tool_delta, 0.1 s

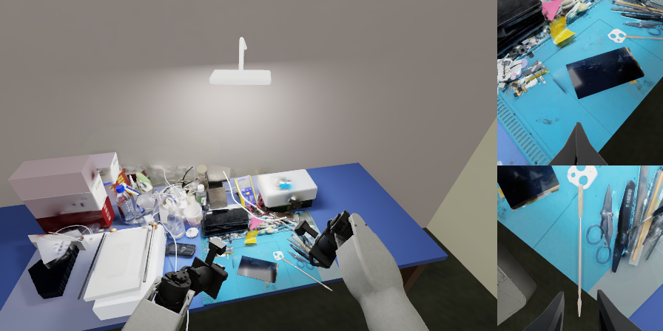R 207 703 457, -22 96 19, 62 -1 79, 27. L -83 684 410, 42 66 62, 83 0 -56, 0. Base. Camera 807, 0 59 81, 100 1 0

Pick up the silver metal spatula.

R497503521499498501497 L502499515499500501500
